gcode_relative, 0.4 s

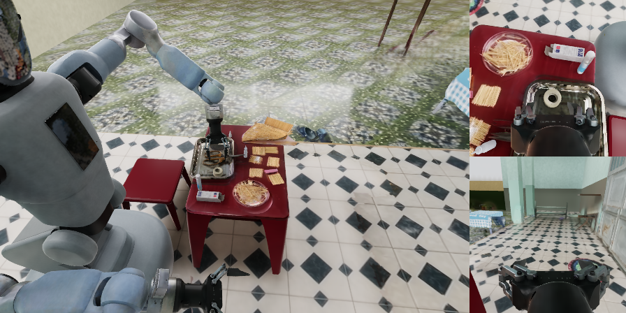R 543 -205 160, 96 15 -26, 16 -99 2, 103. L 374 366 67, 8 -41 -91, -98 -17 -1, 64. Camera 521 -424 827, -7 73 -68, 100 9 0

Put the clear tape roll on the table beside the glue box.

T2 G91 G1 X2.2 Y-16.6 Z-37.8 A0.0 B0.0 C0.0 S65.2
